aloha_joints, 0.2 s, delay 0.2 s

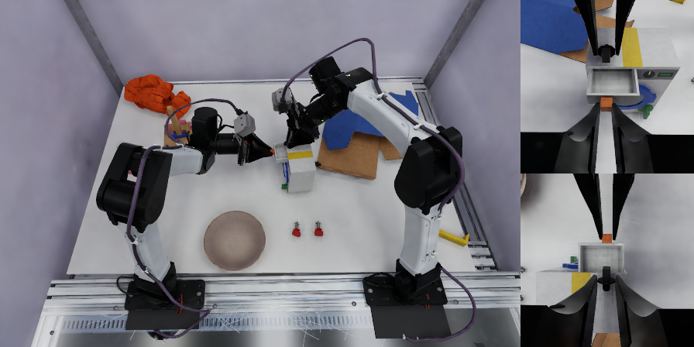R joints 25 117 108 -62 -44 -62, 368 -27 162, -8 74 -67, 100 9 -2, 17. L joints -18 108 55 30 65 21, 362 32 126, 9 -98 -14, -100 -10 1, 12. Camera -137 47 855, 50 1 -86, -1 -100 -2
[-0.307, 1.887, 0.958, 0.526, 1.141, 0.363, 0.14, 0.429, 2.045, 1.879, -1.080, -0.773, -1.083, 0.20]

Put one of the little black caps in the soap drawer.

[-0.307, 1.887, 0.958, 0.526, 1.141, 0.363, 0.00, 0.449, 2.046, 1.835, -0.949, -0.790, -1.036, 0.01]
